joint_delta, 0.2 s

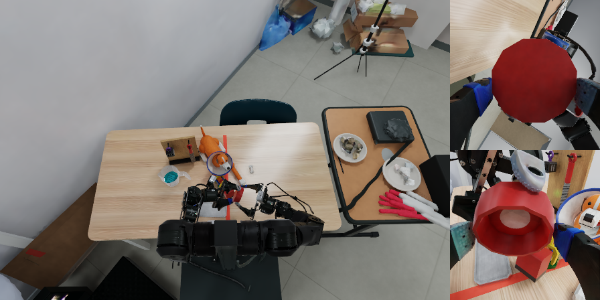R joints 17 43 -69 63 16 23 62, 228 -56 158, 35 94 4, 94 -35 2, 72. L joints 1 -5 9 93 -76 25 72, 229 -44 164, 14 -90 -42, 39 -34 86, 74. Camera -122 -6 1276, 46 1 -89, -2 -100 -1

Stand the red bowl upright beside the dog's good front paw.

R501499501500500504502459 L500500500500500500500514
